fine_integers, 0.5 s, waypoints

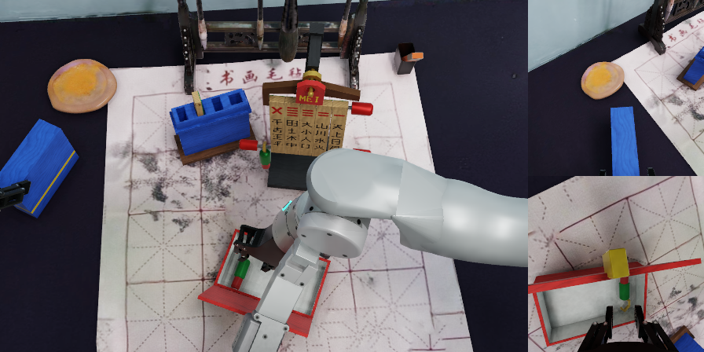R 387 48 59, 11 30 -95, 37 87 32, 25. L 502 369 102, 55 -30 -78, -49 -87 -1, 51. Camera 164 52 808, 41 -3 -91, -6 -100 0
38674,4793,5886,6049,29928,5003,2483,50151,36891,10164,27253,-7147,9641,5098

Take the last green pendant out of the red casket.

38251,5741,5631,5569,30032,4532,2606,50610,36700,10848,27140,-7174,9876,5160
